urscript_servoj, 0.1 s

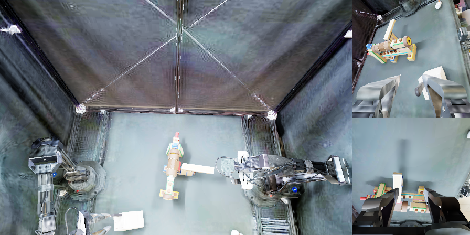R joints -2 -40 28 1 82 -1, 0 -253 270, 0 31 -95, -100 0 0, 47. L joints -80 -11 25 52 95 -76, -201 261 252, 37 -74 -56, -87 -7 -48, 36. Camera -220 6 1246, 44 0 -90, 3 -100 2
servoj([-0.0280, -0.6908, 0.4841, 0.0093, 1.4337, -0.0165]) # right
rq_move(59) # right
servoj([-1.3910, -0.1999, 0.4434, 0.9125, 1.6650, -1.3239]) # left
rq_move(105) # left

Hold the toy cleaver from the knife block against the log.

servoj([-0.0322, -0.6771, 0.4949, 0.0129, 1.4362, -0.0213]) # right
rq_move(55) # right
servoj([-1.4952, -0.3307, 0.6003, 0.8922, 1.6052, -1.6599]) # left
rq_move(103) # left
